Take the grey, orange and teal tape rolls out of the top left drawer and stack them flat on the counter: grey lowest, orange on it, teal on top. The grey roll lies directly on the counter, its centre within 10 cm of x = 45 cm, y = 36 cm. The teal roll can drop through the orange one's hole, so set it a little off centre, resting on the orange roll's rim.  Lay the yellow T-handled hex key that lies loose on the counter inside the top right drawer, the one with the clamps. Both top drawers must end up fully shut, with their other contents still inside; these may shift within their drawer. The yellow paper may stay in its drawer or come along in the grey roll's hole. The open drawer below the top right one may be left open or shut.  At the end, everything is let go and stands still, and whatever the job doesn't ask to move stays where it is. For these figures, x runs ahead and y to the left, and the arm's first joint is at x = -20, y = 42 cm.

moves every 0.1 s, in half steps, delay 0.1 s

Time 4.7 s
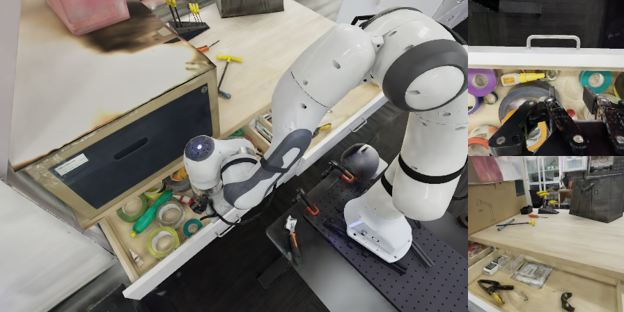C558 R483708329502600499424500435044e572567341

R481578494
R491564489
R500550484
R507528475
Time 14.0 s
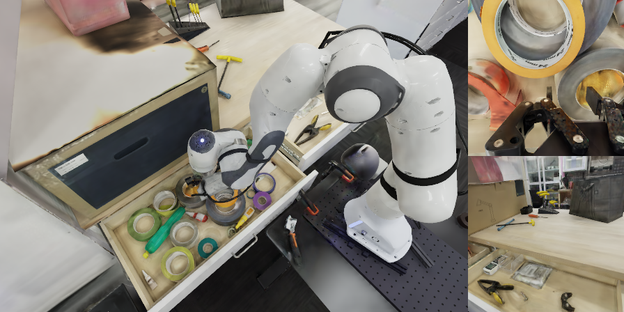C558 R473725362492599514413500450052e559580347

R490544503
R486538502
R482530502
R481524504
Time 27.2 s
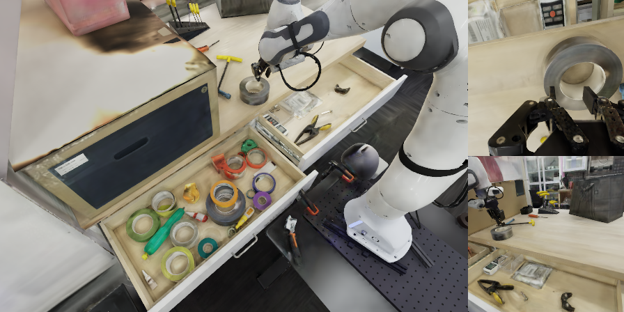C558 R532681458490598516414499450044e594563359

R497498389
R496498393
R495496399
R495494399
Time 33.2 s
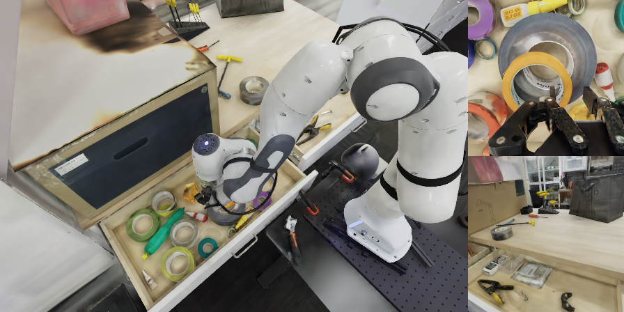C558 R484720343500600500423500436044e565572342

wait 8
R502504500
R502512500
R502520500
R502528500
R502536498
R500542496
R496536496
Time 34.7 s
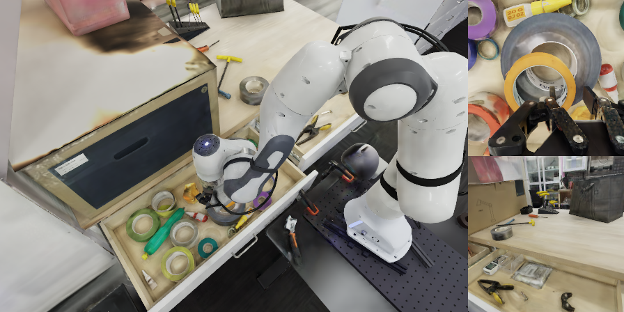C558 R485722343501600500423501436044e565573342

R493528495
R488520497
R486516496
R486516496
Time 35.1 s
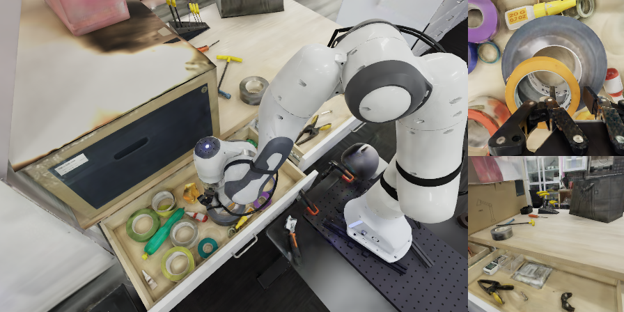C558 R487724343503600500423502436044e563574342

R486516496
R488514497
R492512499
R494506499500500502460
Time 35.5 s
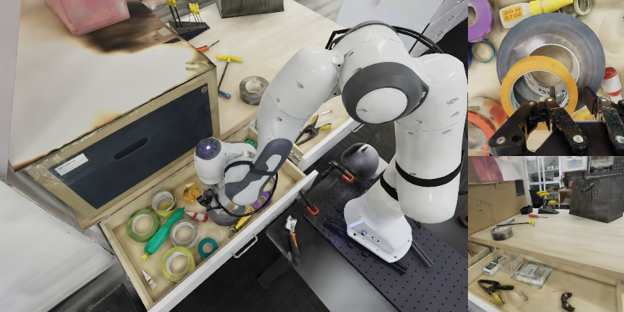C558 R485725343501600500423500436044e562575342

R496502500500500500460
R500498500500500500460
R500496500500500500469
R502496500500500500480
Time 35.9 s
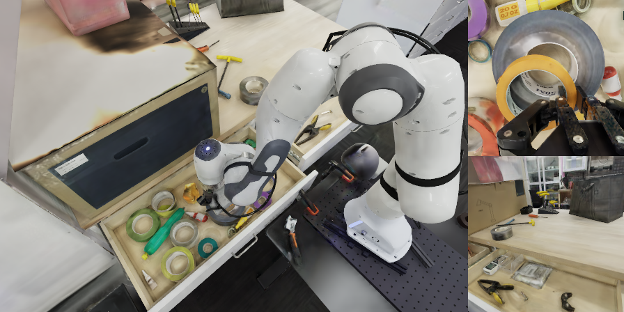C558 R484726343500600500423500436019e562576342

R504498500500500500484
R504498500500500500484
R504498500500500500484
R504498500
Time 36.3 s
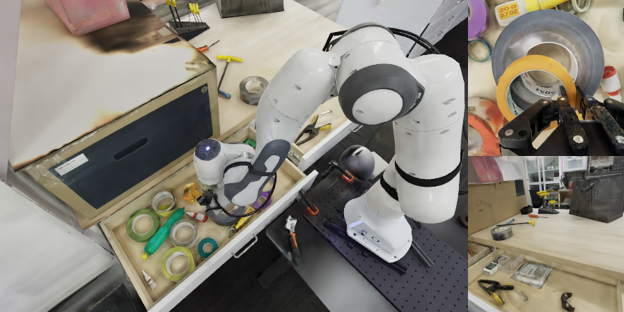C558 R484726343500600500423500436017e562576342

R504498500
R504498500
R504498500
R504488500
R504478500
R504468500
R506458503
R513438508
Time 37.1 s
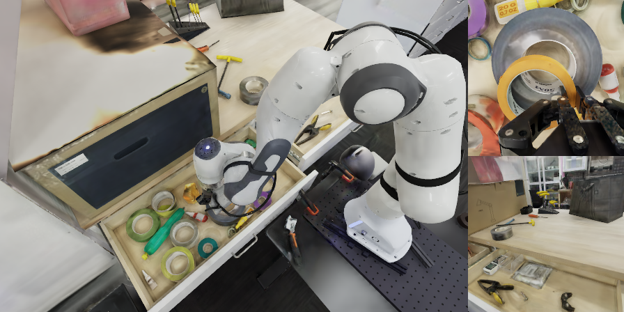C558 R483725343499600500423499436016e563575342

R523422513
R534416522
R541416529496498496490
R559416551496498496490
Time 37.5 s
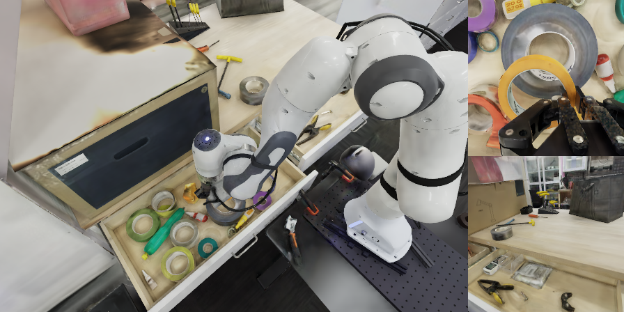C558 R483716346498600501422499437016e568570342

R571414568496496496490
R581412582496496496490
R587410586496496496490
R580418576496496496490
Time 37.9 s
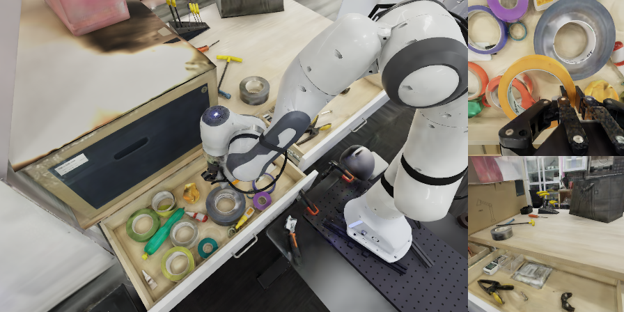C558 R490706359499600501422500437016e577564342

R571426563496496498490
R562436553496496498490
R557442551496496498490
R554446555496496498490
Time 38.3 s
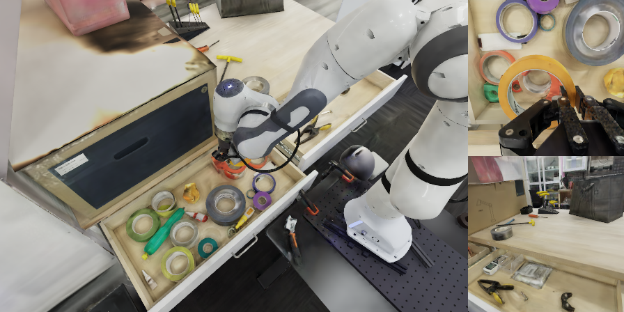C558 R499696372499600502422500437016e587559340

R551448560496496498490
R547452566494496497490
R543456567494498497490
R536458571494498497490
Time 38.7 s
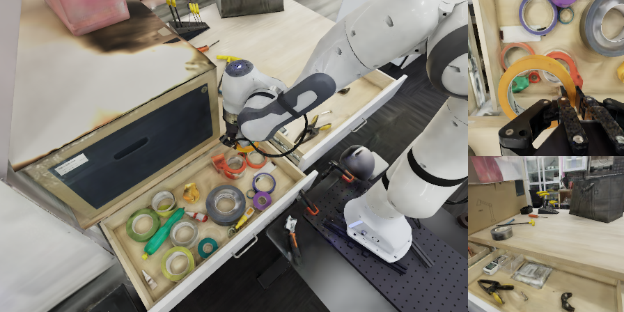C558 R505690383500600502422501437016e592557340

R528460574494496499490
R521464577494496499490
R517466578494496499490
R513470582494496499490
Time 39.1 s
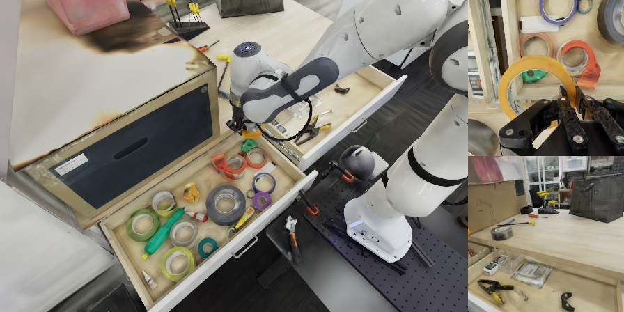C558 R510686395500600503422502437016e595556341

R506476585494496499490
R503482583492496499490
R498488586492496499490
R498492590492496499490
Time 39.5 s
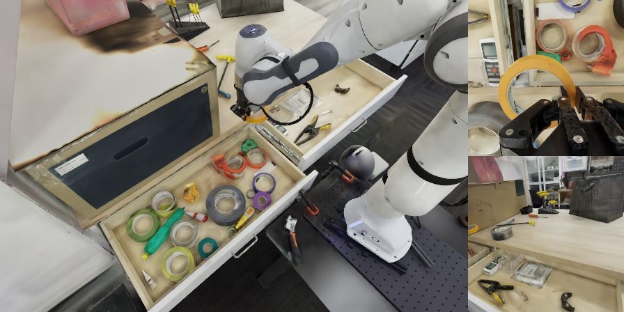C558 R514681408500600503422502437016e595557343

R496494588492496499490
R496494590492496499490
R495492592492496499490
R494492590492496499490
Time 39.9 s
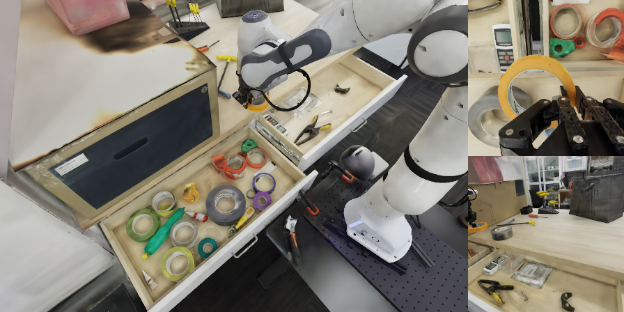C558 R515680422500600503422502438016e593559349

R495492594492496499490
R495492594492496499490
R493492594492494499490
R492496586492494501490
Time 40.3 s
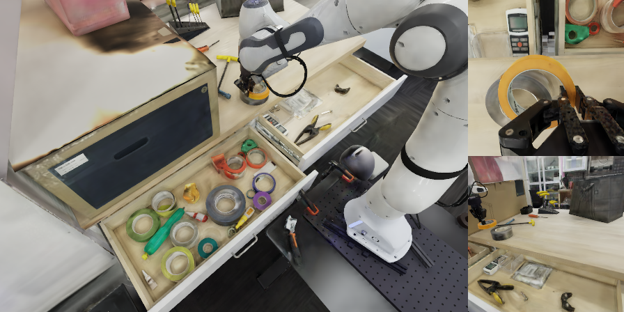C558 R517678436500600503422502438016e591562355

R491500576492494501490
R489504561492496501490
R487516543492496501490
R487522527492496501490
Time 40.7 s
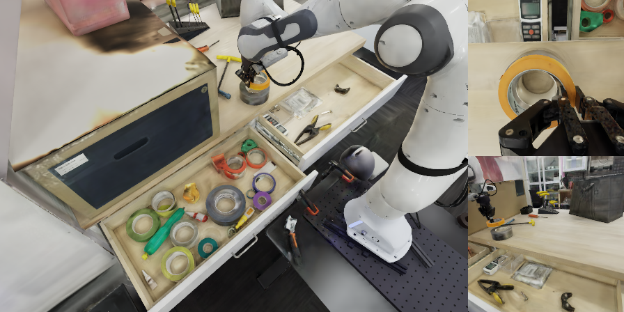C558 R518678447501600503422503438016e589566360

R486526517492496501490
R487524511492496501490
R489520511492496501490
R489518511494496503490
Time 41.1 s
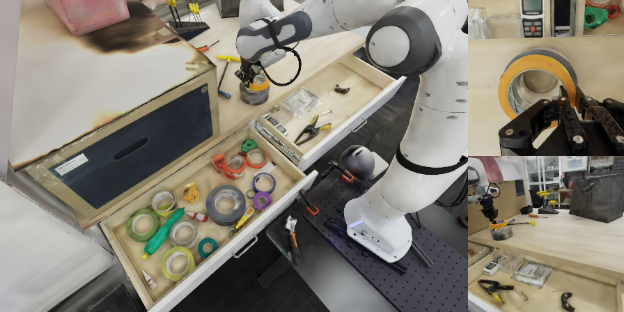C558 R518681449501600502422503438015e587568363

R491518511494496503490
R491518511494496503490
R489514511496496504490
R487510509496496504490
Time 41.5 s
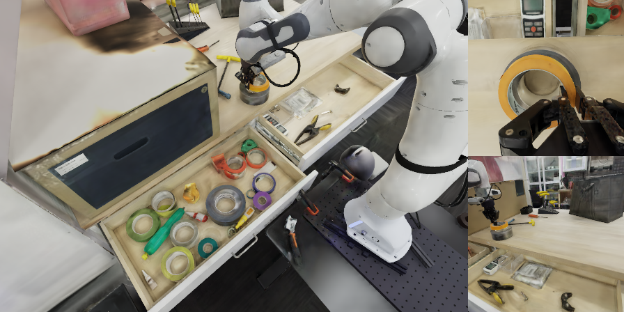C558 R518684450502600501422503438015e587569365

R485506508496496504490
R485502508496496504490
R485502506496496504490
R487502507496496504490
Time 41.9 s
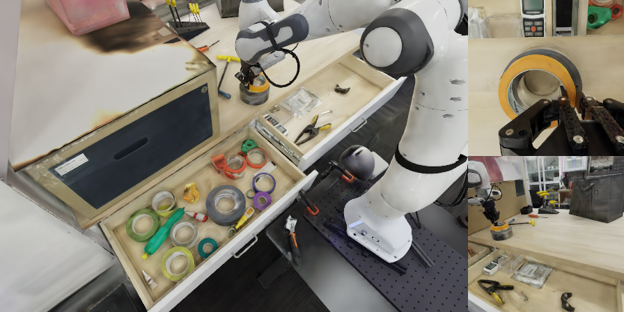C558 R518684450502600501422502438015e586570365

R490502503496496504490
R494502501
hold
hold
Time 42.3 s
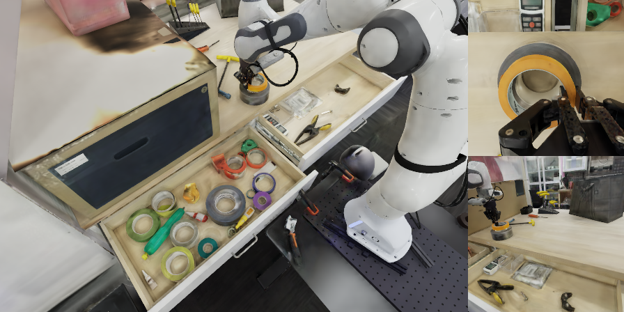C558 R517685452500600500423501436015e586571366

R500498496
R500498496
R498498496
hold
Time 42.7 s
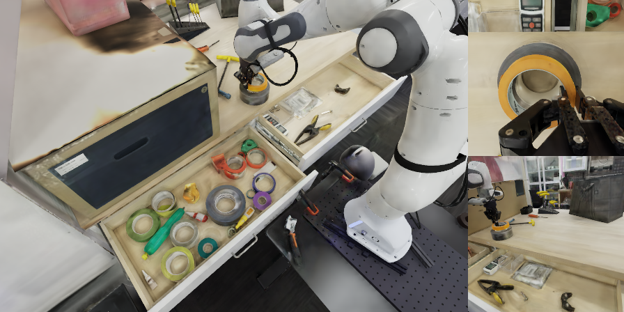C558 R517685451501600499423500436015e586571367

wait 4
R502504498
R502508498
R500512498
R500516498
R500520498
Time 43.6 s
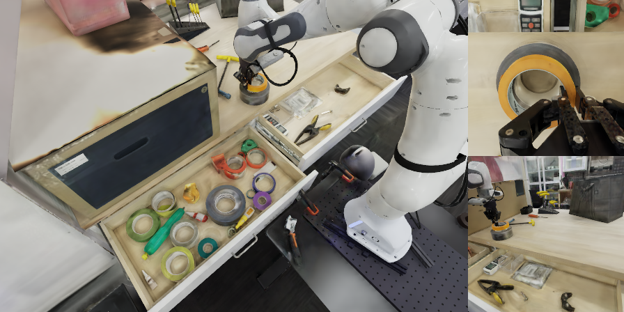C558 R516685451500600499423500436015e586571367

R500520500
R498516500
R498512502
R498508502
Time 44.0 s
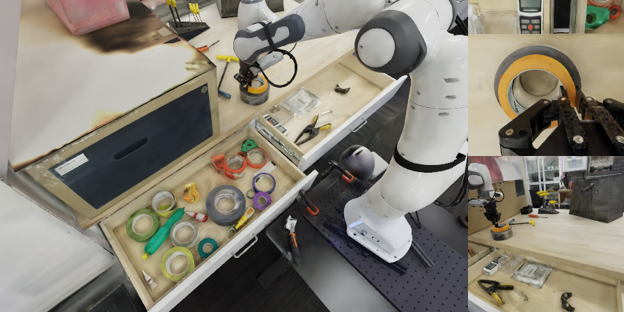C558 R517687451501600498423500436015e585572367

R498506504
R498506504
R498506504
R498506504504500502517
R500506502502500500517
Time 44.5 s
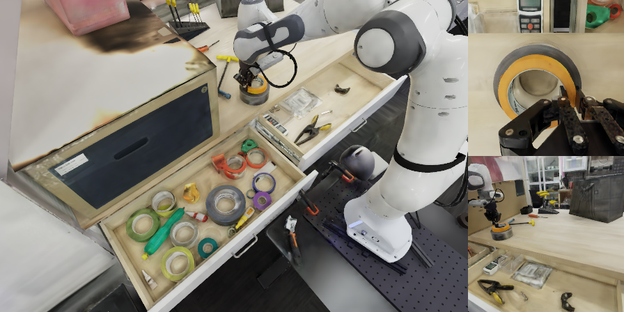C558 R516687451501600499423500436015e585572368

R502504498502500500517
R502502498500500500509
hold
hold
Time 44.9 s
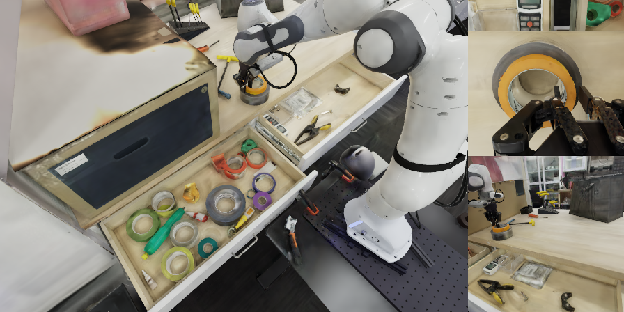C558 R516688451500600499423500436032e585572368

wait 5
R502488496
R505478494
R505466493
R507456491
R508432479
R512412469
